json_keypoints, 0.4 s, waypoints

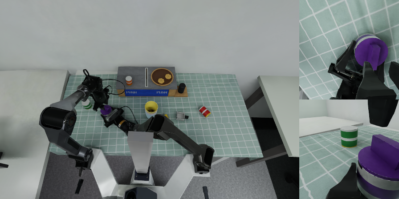R 280 240 24, 62 77 -16, 78 -62 0, 68. L 284 242 103, 0 0 -100, 95 -32 0, 33. Camera -162 -24 914, 52 0 -85, 3 -100 2
{"right": {"points": [206.4, 147.3, 43.6, 246.2, 267.1, 24.0, 314.6, 212.4, 24.4]}, "left": {"points": [283.4, 242.8, 223.3, 308.9, 233.9, 103.3, 258.2, 250.7, 103.2]}}

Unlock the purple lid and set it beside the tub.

{"right": {"points": [206.4, 147.3, 43.8, 262.3, 254.2, 24.0, 298.6, 225.2, 24.3]}, "left": {"points": [281.1, 244.2, 188.3, 305.8, 235.7, 68.2, 256.0, 252.2, 68.3]}}
